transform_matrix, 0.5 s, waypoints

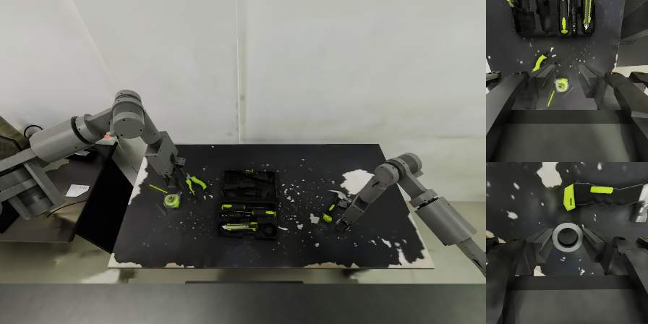R 444 -380 54, 0 0 -100, 74 -67 0, 45. L 530 219 229, -1 -14 -99, -100 7 0, 36. Base. Camera 107 0 919, 59 0 -81, 0 -100 0
right matrix: 0.672 0.741 -0.003 0.444 0.741 -0.672 0.000 -0.380 -0.002 -0.002 -1.000 0.054; gripper: 0.045
left matrix: -0.066 -0.998 -0.010 0.530 -0.988 0.067 -0.140 0.219 0.140 0.001 -0.990 0.229; gripper: 0.036
base: 0.000 0.000 0.000

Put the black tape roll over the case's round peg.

right matrix: 0.727 0.687 0.001 0.444 0.687 -0.727 0.006 -0.333 0.005 -0.004 -1.000 0.099; gripper: 0.000
left matrix: -0.065 -0.998 -0.009 0.530 -0.988 0.066 -0.140 0.219 0.140 0.000 -0.990 0.229; gripper: 0.037
